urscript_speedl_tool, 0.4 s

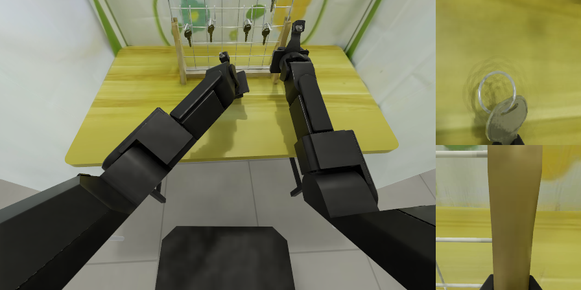R 211 361 568, -1 26 97, 100 0 1, 18. L 67 445 461, 37 80 47, 91 -41 0, 5. Base. Camera 465, -1 87 50, 100 1 0

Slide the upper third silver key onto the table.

speedl(in_tool([0.000, 0.000, 0.000, 0.00, 0.00, 0.00]), a=5) # right
rq_move(215) # right
speedl(in_tool([0.001, -0.004, 0.000, 0.01, 0.00, 0.00]), a=5) # left
rq_move(249) # left
set_base([0.000, 0.000, 0.000])
